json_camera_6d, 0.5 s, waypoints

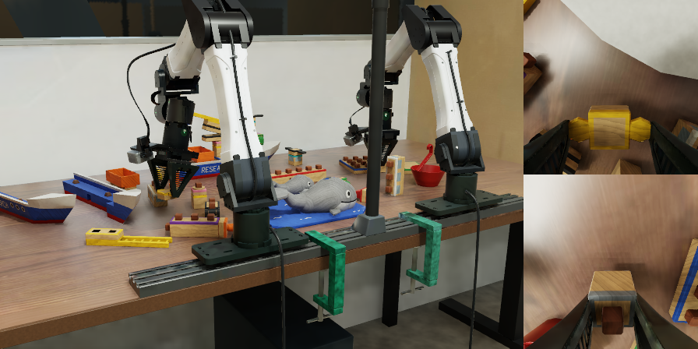R 321 -37 1492, 1 98 19, -26 -18 95, 31. L -202 31 1177, -16 99 2, -65 -12 75, 63. Camera 379, 0 -97 -24
{"right": {"position": [0.321, -0.037, 1.492], "rotation": [-0.966, 0.054, -0.253, -0.259, -0.178, 0.949], "gripper": 0.031}, "left": {"position": [-0.202, 0.031, 1.177], "rotation": [-0.741, -0.108, -0.663, -0.652, -0.124, 0.748], "gripper": 0.063}}

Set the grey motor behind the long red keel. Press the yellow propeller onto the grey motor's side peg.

{"right": {"position": [0.273, -0.061, 1.478], "rotation": [-0.991, -0.123, -0.057, -0.035, -0.173, 0.984], "gripper": 0.020}, "left": {"position": [-0.197, -0.049, 1.175], "rotation": [-0.836, -0.093, -0.541, -0.512, -0.224, 0.829], "gripper": 0.052}}
